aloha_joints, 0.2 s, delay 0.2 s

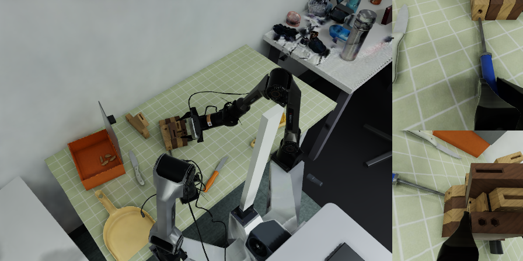R joints 34 103 -38 -13 -31 -35, 346 -36 91, 64 56 -52, 75 -33 57, 64. L joints -66 101 -16 -48 -40 9, 213 93 16, 65 -28 -71, -39 -92 1, 17. Camera -321 443 1147, 47 -39 -79, -64 -77 0
[-1.159, 1.769, -0.280, -0.842, -0.697, 0.151, 0.17, 0.586, 1.793, -0.655, -0.234, -0.540, -0.606, 0.64]

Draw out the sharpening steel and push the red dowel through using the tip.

[-1.152, 1.742, -0.288, -0.838, -0.707, 0.155, 0.01, 0.586, 1.793, -0.655, -0.234, -0.540, -0.606, 0.52]
